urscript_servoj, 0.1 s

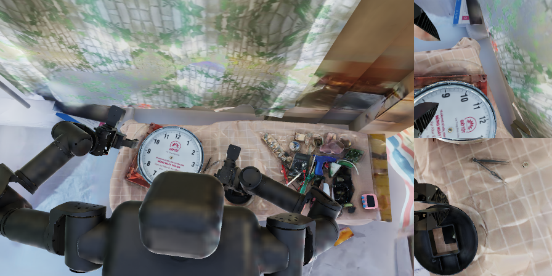R joints -23 -40 68 -106 -120 15 -75, 251 -117 66, -1 0 -100, -24 -97 0, 6. L joints -24 68 -42 -112 85 54 25, 405 297 175, 38 -15 -91, -36 -93 1, 94. Camera 2 -45 1420, 32 1 -95, 6 -100 1
servoj([-0.4054, -0.6967, 1.1826, -1.8415, -2.0990, 0.2587, -1.3124]) # right
rq_move(239) # right
servoj([-0.4229, 1.1870, -0.7314, -1.9544, 1.4874, 0.9361, 0.4395]) # left
rq_move(0) # left

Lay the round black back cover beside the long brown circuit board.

servoj([-0.4713, -0.6933, 1.1566, -1.7870, -2.1495, 0.3193, -1.3065]) # right
rq_move(255) # right
